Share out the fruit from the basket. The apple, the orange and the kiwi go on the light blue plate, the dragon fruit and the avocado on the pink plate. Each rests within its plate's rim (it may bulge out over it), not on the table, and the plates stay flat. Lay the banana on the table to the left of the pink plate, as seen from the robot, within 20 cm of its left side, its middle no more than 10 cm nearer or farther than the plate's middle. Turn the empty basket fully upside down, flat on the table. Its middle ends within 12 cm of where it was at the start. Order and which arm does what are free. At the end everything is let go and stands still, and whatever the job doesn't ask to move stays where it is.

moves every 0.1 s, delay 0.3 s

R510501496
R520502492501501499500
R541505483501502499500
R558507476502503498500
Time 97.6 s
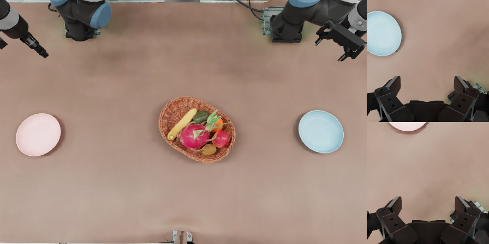C573 R362696378502600502425500566085 L622690372499600500425499566085

R575509469502504497500
R587510465503504497500
R595511462503505496500
R599512461503505496500
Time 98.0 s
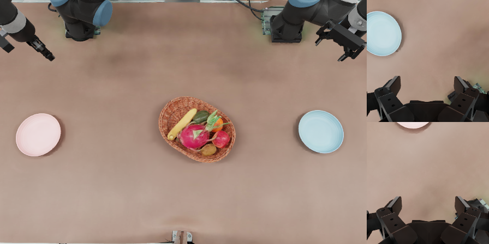C573 R370697374502600503426500567085 L622690372499600500425499566085

R602512460503505496500
R603513460503505497500
R603513460503505497500
R603513460503505497500
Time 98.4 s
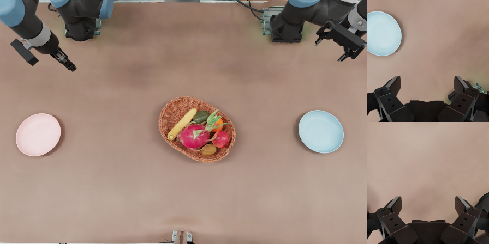C573 R391699365505600505428500570085 L622690372499600500425499566085

R603513460504505496500
R603513460504505496500
R603513460504505496500
R603514460503505496500
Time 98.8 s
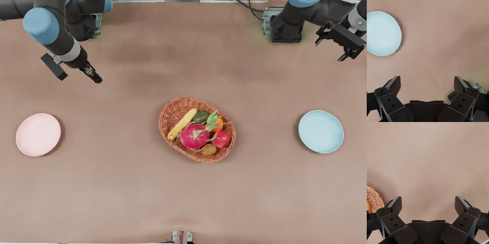C573 R415702355508599507432501573085 L622690372499600500425499566085

R603514460503505497500
R602514460503505497500
R602514460503505497500
R602514460504505497500
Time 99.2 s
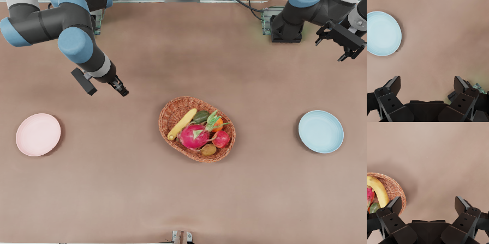C573 R440704345512599509435501576085 L622690372499600500425499566085

R602514461504505496500
R602514461504505496500
R602515461504505496500
R602515461504505497500
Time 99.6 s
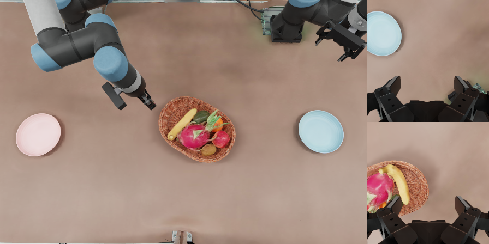C573 R467707333516598511438501579085 L622690372499600500425499566085

R597518463504505497500
R592521466503504498500
R578526472503503498500
R566530477502502499500
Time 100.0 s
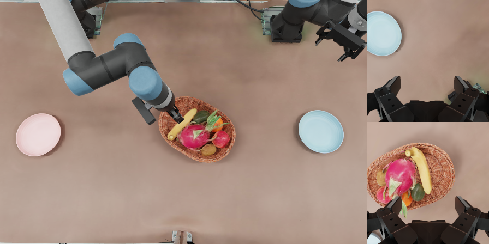C573 R489709324519597512441501581085 L622690372499600500425499566085

R550529483
R537527488
R524520493
R514515497
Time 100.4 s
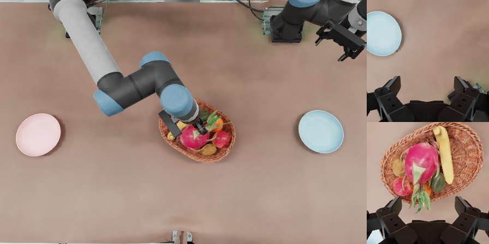C573 R508714317521597514444501583085 L622690372499600500425499566085

R508510499
R504507501
R502505501
R501504502
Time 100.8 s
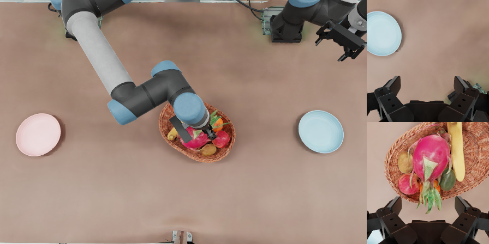C573 R515719314521597514444501583085 L622690372499600500425499566085

R501504502
R500503501
hold
hold
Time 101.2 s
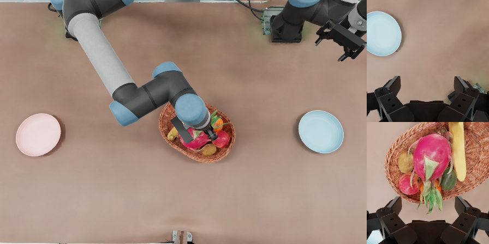C573 R516720314521597514444500583085 L622690372499600500425499566085

hold
hold
hold
R502509502500501500481
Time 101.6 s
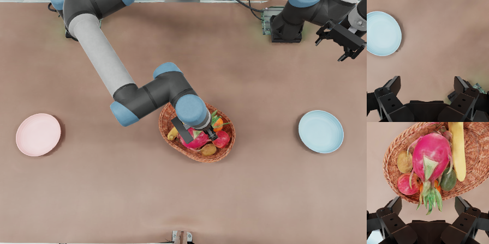C573 R516720314521597515444500583085 L622690372499600500425499566085

R505518503500503500481
R509532505500503500481
R511542507500504500490
R513549508
R513553509
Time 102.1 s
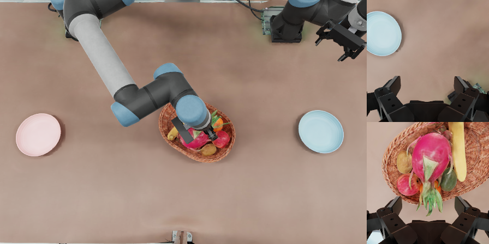C573 R517723315521597514445500584070 L622690372499600500425499566085

R512548508
R510543507
R508536506
R507531505
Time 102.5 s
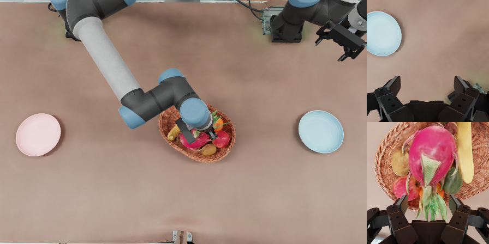C573 R520734316522597514447500585066 L622690372499600500425499566085

R506526504
R505523504
R503516503
R502511502
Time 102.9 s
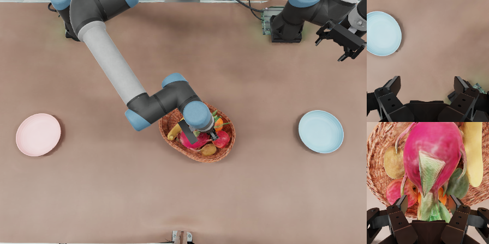C573 R521742317522597514447500585066 L622690372499600500425499566085

R501507501
R501504501
R501503501
R500502501
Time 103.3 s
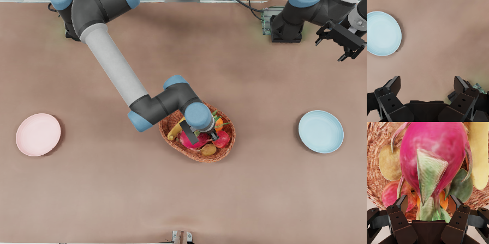C573 R522746318522597514447500585066 L622690372499600500425499566085

hold
hold
hold
hold
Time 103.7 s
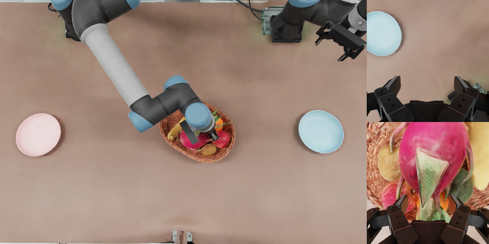C573 R522746318522597514447500585066 L622690372499600500425499566085

hold
hold
R500499499500500500460
R500499499500500500460
R500499499500500500460
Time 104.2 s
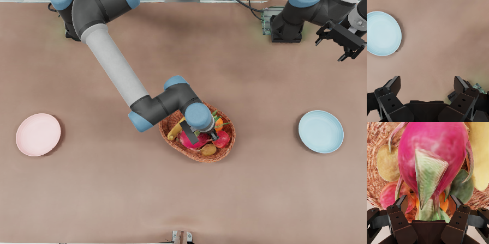C573 R522747318522597514447499585066 L622690372499600500425499566085

hold
R500499499500500500460
R500500499500500500463
R500500500500500500464
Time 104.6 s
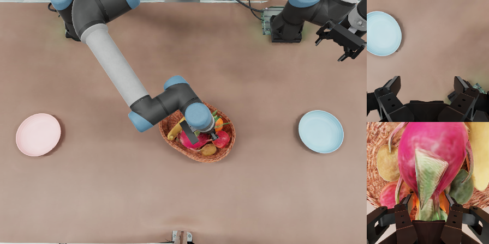C573 R522747318522597514447499585044 L622690372499600500425499566085

R500500500500500500464
R500500500500500500464
hold
hold
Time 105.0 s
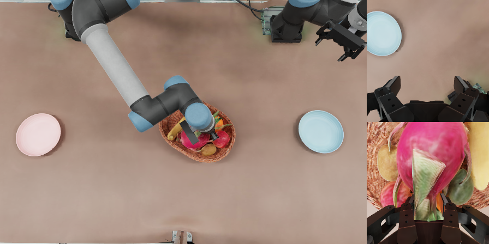C573 R522747318521597514447499585036 L622690372499600500425499567085

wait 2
R500490500 L492504494500503500500
R500480500 L484508488500507500500
R500466500 L467516475500514500500
R500454500 L453523464500520500500
R500434500 L439529454500526500500
R500418500 L430533447500530500500
R483412500499499499490 L423536443499533500500
R467410500499498499490 L420537440499534500500
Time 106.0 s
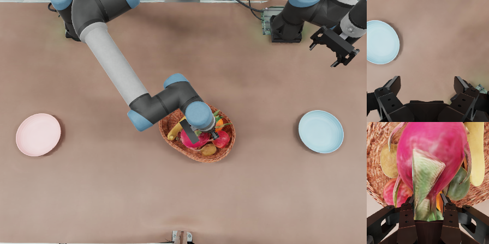C573 R522740318521597515447499585036 L614694366499600500434499575085

R441432500499496499490 L418538439499535500500
R421453500499494499490 L417539438499535500500
R405475500499493499490 L417539438499535500500
R396490501499493499490 L417539438499535500500
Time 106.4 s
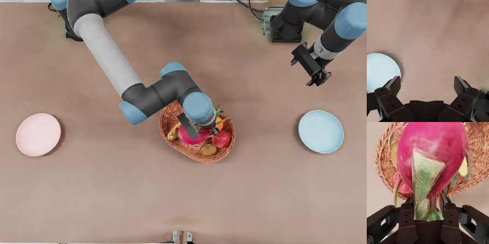C573 R519723318521597515447499585036 L598702354499600501453499588085

R392499501499492499490 L417539438499535500500
R390503501499492499490 L417539438499535500500
R389505501499492500490 L417540438500535500500
R389506502499492500490 L417540438500535500500
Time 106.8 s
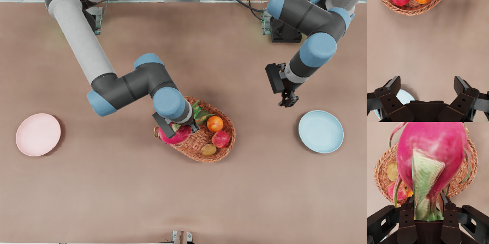C573 R498716318521597516442499582036 L579711339500600500481499598085

R388507502499492500490 L421540441500532500500
R388507502499493500490 L425540444499529500500
R388507502500493500490 L436539452499522500500
R388507501500493500490 L445538459499516500500
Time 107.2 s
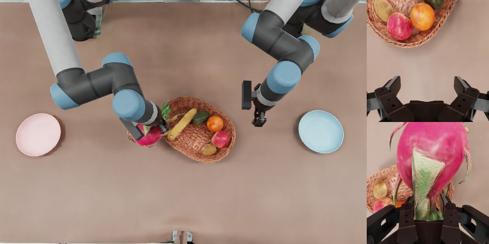C573 R472718317520597517437499578036 L560721324500600501510499600085

R389507501500492500490 L458533469499510500500
R389507501499492500490 L468528476500506500500
R389508502499492500490 L479519484500503500500
R389508503499492500490 L487512490
